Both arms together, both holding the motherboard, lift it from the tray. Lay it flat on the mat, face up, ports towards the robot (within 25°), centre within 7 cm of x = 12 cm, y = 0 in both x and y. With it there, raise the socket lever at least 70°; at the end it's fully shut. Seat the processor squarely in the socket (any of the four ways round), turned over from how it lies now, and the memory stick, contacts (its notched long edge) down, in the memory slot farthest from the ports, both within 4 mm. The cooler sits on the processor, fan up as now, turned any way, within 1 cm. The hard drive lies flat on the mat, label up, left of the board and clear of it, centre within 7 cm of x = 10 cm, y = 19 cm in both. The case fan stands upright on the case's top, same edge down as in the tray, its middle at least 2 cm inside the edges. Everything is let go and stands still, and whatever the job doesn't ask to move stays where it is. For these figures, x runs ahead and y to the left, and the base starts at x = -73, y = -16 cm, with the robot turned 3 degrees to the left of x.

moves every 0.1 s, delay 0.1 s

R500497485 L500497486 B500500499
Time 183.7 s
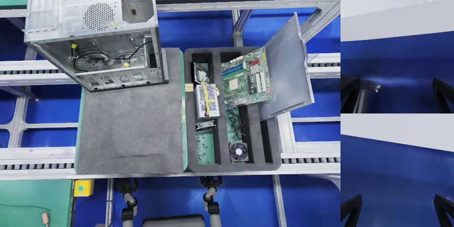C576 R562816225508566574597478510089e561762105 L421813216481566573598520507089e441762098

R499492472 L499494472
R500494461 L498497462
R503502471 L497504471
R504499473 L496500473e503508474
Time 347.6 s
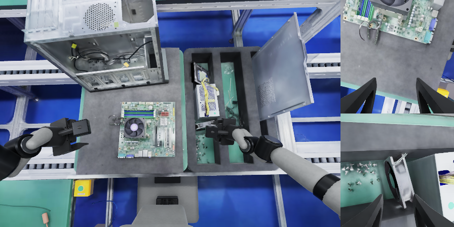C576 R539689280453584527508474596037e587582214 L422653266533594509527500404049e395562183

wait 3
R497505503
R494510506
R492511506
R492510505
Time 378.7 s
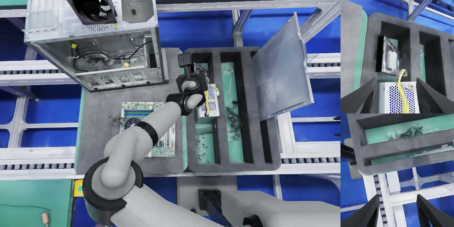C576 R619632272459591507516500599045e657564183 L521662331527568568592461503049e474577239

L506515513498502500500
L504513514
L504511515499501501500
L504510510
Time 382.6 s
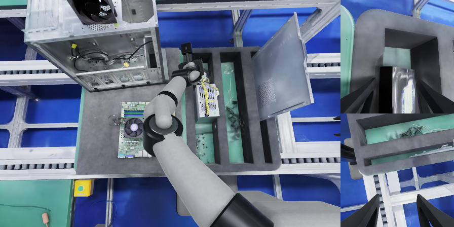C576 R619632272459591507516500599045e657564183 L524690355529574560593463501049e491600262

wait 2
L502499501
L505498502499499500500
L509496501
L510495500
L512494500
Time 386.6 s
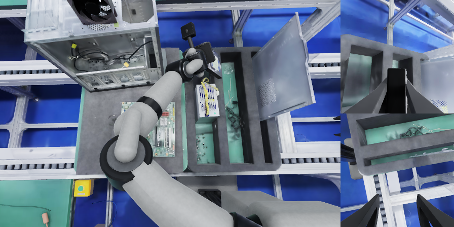C576 R619632272459591507516500599045e657564183 L530648346546557568576435502018e475582244

L490484470502498487490
L489488467501499488490e479497465
L487489469502499490490e481499465
L486491470502499492490
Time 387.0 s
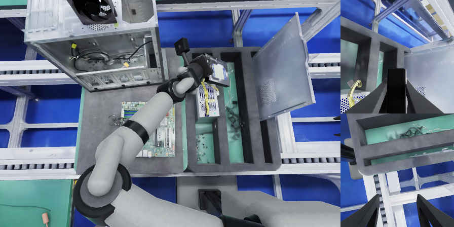C576 R619632272459591507516500599045e657564183 L529644332555547569564423502018e468579232

L484496467500500493490
L490494480501500495490
L491494479501500495490
L492494471501502493490
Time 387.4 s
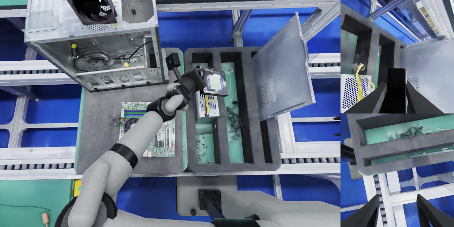C576 R619632272459591507516500599045e657564183 L524643322557543570558419502018e465576221

L489495465500502492490e496490467
L489496479500500496490
L488497480500501496490
L486497473500502494490
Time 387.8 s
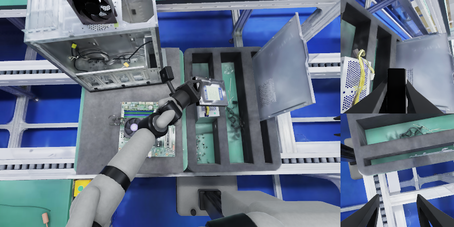C576 R619632272459591507516500599045e657564183 L520643312561539569552415502018e465572211

L482498467499502493490
L487499478500501496490
L486499482500502496490
L482498479500503494490
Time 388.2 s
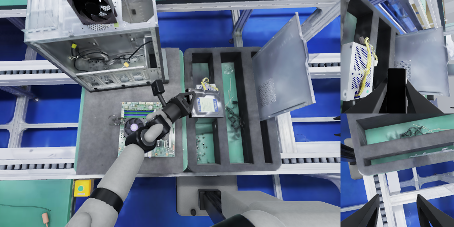C576 R619632272459591507516500599045e657564183 L515643302565535567546411501018e466569203

L473503473499502495490
L477503483
L480502484499501497490
L478501480499503495490
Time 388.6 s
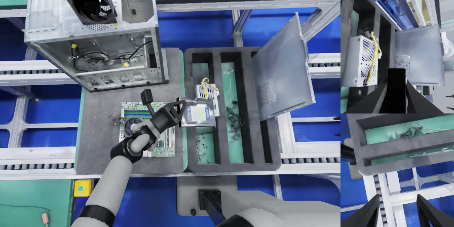C576 R619632272459591507516500599045e657564183 L507644293569532565542409501018e468566199

L471503479499501496490
L476503485
L484501487499501497490
L487500487499502495490
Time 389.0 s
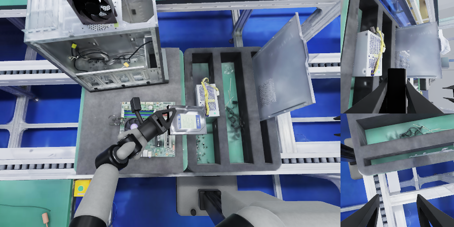C576 R619632272459591507516500599045e657564183 L499646287571530563539408501018e468565197

L484502488499501497490
L487501490
L491499491500500497490
L492499492500500497490
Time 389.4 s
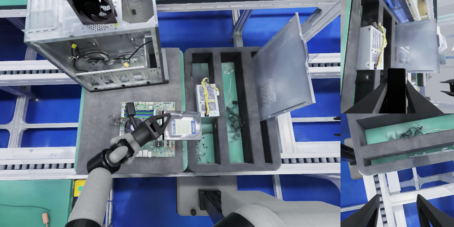C576 R619632272459591507516500599045e657564183 L494647284573529562537407500018e469565197

L491500493
L493499493499500498490
L493499493
L493499494499500497490
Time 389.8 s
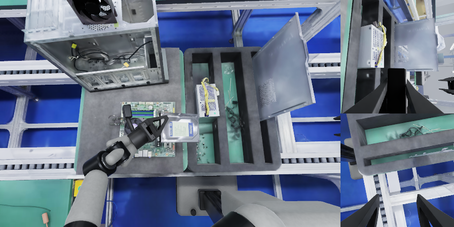C576 R619632272459591507516500599045e657564183 L491647282573529562536407500018e469565197

L494499495
L497498497
L500497498
L500497498
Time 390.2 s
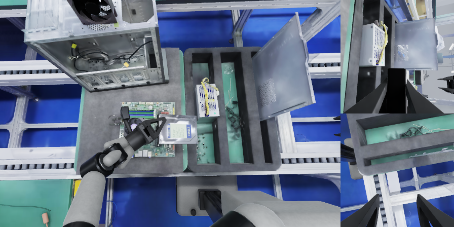C576 R619632272459591507516500599045e657564183 L490648281573529562536407501018e469565197

L499497498
L499497498
L499498499
hold
hold
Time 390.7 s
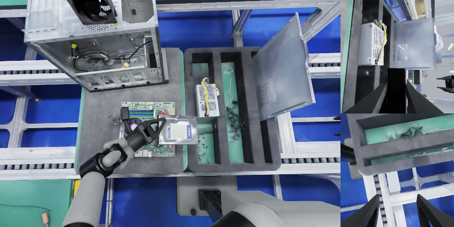C576 R619632272459591507516500599045e657564183 L490647280574528561535406501018e468565197

hold
B500504500
B500509500
B500514500
B500518500
B500519500
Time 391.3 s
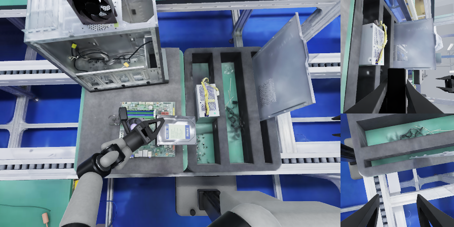C576 R616632272459591507516500599045e655564182 L488647280574528562534406501018e466565196

B500519500
B501519500
B501519500
B501519500
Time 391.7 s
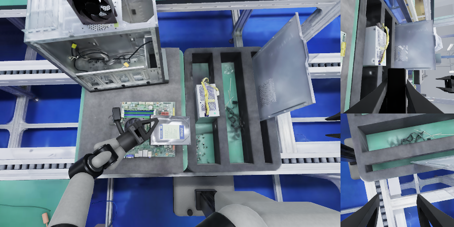C576 R611632272459591507516500599045e650564182 L483647280574528562534406501018e461565196

B501519500
B501518500
B501518500
B501518500
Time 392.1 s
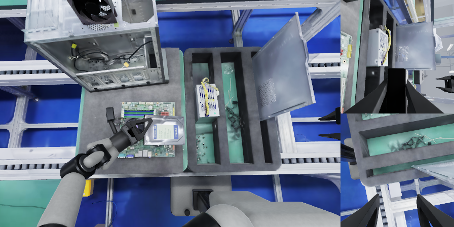C576 R606632272459591507516500599045e645564182 L478647280574528562534406501018e456565196

B501519500
B501519500
B500519500
B500519500
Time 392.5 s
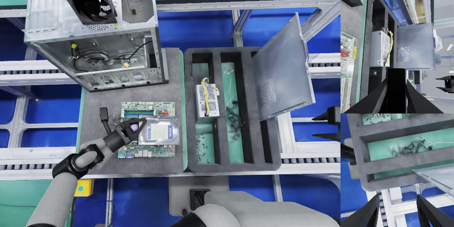C576 R601632272459591507516500599045e640564182 L473647280574528562534406501018e451565196

B500519500
B501519500
B501519500
B501518500
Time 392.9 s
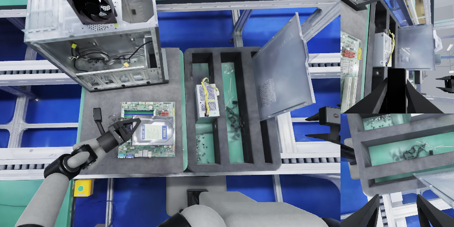C576 R596632271459591507516500599045e635564182 L468647280574528562534406501018e446565196

B501518500
B501518500
B501519500
B501519500
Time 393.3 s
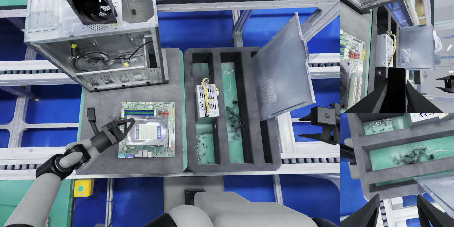C576 R592632271459591507516500599045e630564182 L463647280574528562534406501018e441565196

B501519500
B501519500
B501519500
B501519500
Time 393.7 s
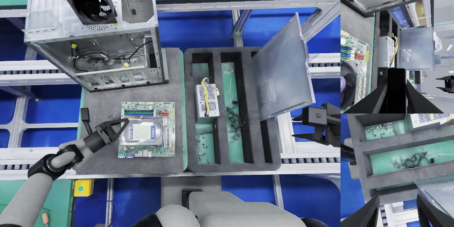C576 R587632271459591507516500599045e625564182 L458647280574528562534406501018e436565196

B501519500
B501519500
B501519500
B501519500
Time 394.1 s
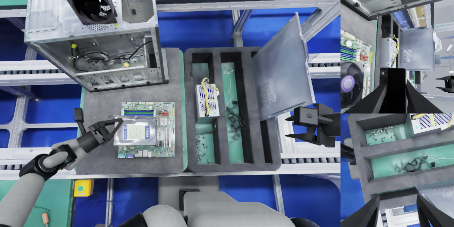C576 R582632271459591507516500599045e620564182 L453647280574528562534406501018e431565196

B501518500
B500518500
B500518500
B500519500
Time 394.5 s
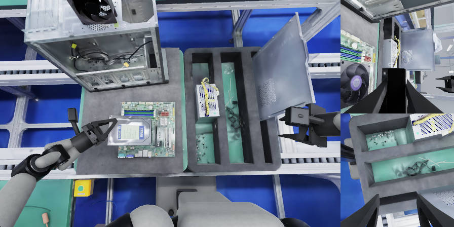C576 R577632271459591507516500599045e615564182 L448647279574528562534406501018e426565195

B501519500
B501519500
B501519500
B501519500
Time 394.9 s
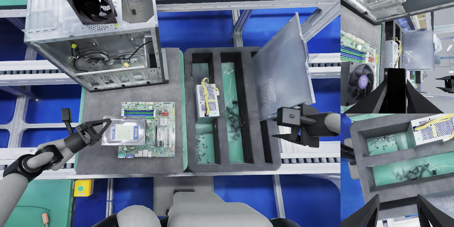C576 R572632271459591507516500599045e610564182 L443647279574528562534406501018e421565195

B501519500
B501519500
B501519500
B501518500
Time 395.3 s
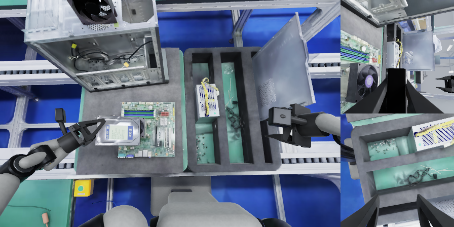C576 R567632271459591507516500599045e605564181 L438647279574528562534406501018e417565195

B501518500
B501518500
B501519500
B501514500
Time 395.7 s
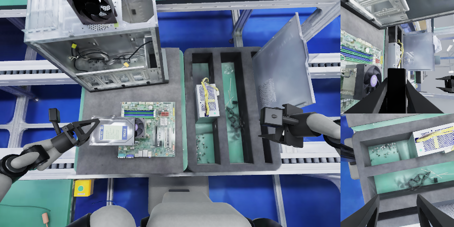C576 R562632271459591507516500599045e601564181 L433647279574528562534406501018e412565195

B501509500
hold
hold
hold
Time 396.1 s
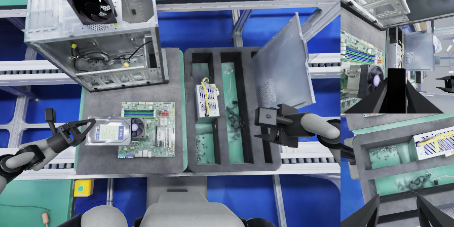C576 R560632271459591507516500599045e598564181 L431647279574528562534406501018e409565196

hold
L487507498
L474514496
L467522493
L472522495500503501490
L473520497
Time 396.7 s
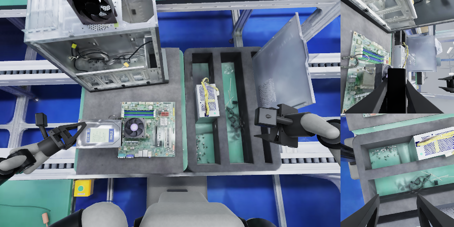C576 R560632271459591507516500599045e598564181 L418653276573527562534406502018e408568200

L472519497
L474524496
L476528497
L484524498
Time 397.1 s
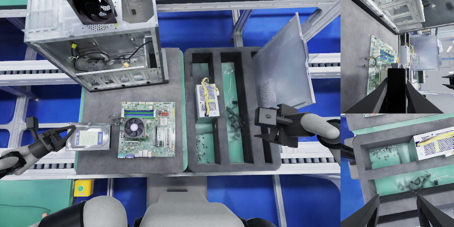C576 R560632271459591507516500599045e598564181 L406660275573527563534406501018e405573206

L493525499
L497524500
L499523501
L501515500
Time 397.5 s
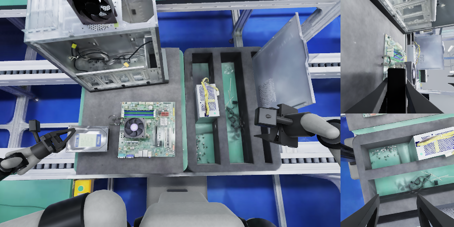C576 R560632271459591507516500599045e598564181 L403670274574528562534406502018e403579211

L501512501
L501511503
L501512503
L502510502
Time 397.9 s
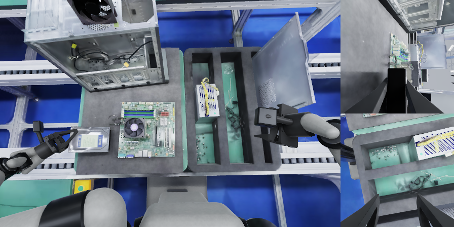C576 R560632271459591507516500599045e598564181 L404673274574528561534406501018e402582213

L501509502
L500508502
L500508503
L501508503
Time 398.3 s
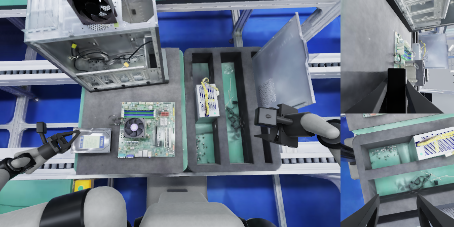C576 R560632271459591507516500599045e598564181 L403677273574528561534406502018e402585214

L501505503
L501503502
L500501502
L500501502
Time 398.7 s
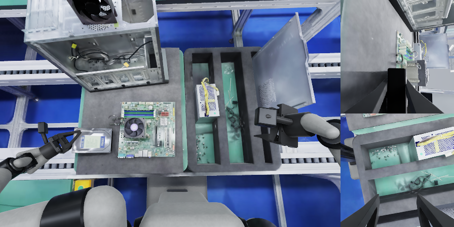C576 R560632271459591507516500599045e598564181 L404678274574528561534406502018e402586215

L501501502
L501501502
hold
hold
hold
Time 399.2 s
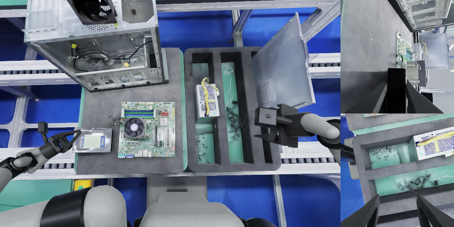C576 R560632271459591507516500599046e598564181 L404678274574528561534406501018e402586215

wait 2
L500505500499500501530
L501510499499500503530
L501509499499500510525
L502507497499500515505
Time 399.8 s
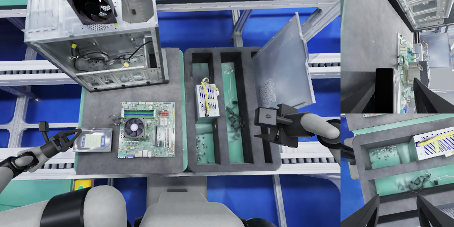C576 R560632271459591507516500599046e598564181 L404680275572532561540408500047e402585214

L502503497499500517500
L499504496499500518500
L499505496499500517510
L498507496499500515510
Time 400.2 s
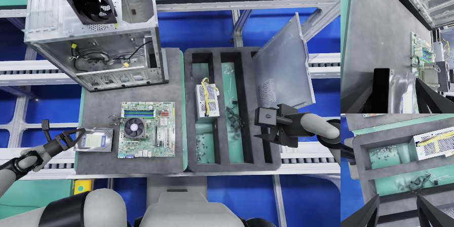C576 R560632271459591507516500599046e598564181 L405682276563548561560420501052e403580211

L498507496499500512506
L498507496499500512508
L499508496499500514508
L499507496499500512500
